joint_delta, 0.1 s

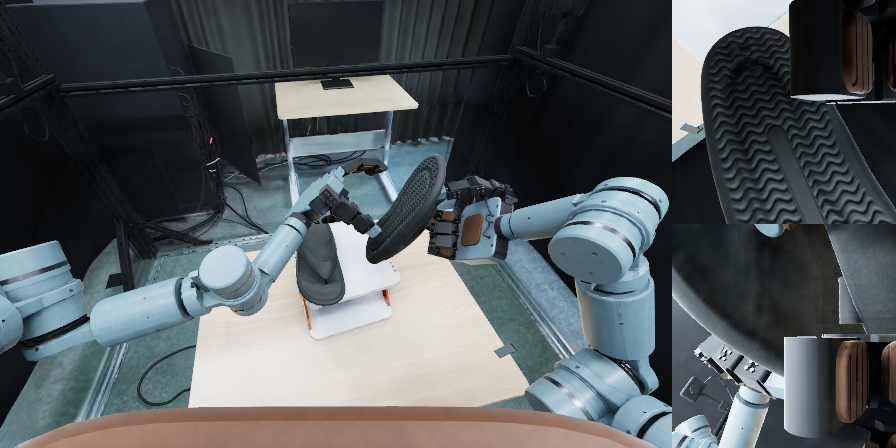R joints 146 -100 60 101 16 -113 -35, 492 -167 421, 23 90 38, -19 -34 92, 19, tips -66 -72 107, -70 -102 106, -47 -110 102, -14 -82 61, 5 -92 53. L joints -148 -91 -15 79 43 -45 46, 499 -67 393, -19 -77 -62, 98 -20 -4, 136, tips -79 49 120, -113 201 96, -88 214 91, -12 82 61, 8 92 53. Torso joints 53. Base. Camera 59 -2 768, 73 0 -68, 0 -100 -1

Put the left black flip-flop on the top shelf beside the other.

R496503502505501500498481t500500500r500500500l500500500 L500504500505498500502501t500500500i500499500m500499500r500500499l500500500 B500500500
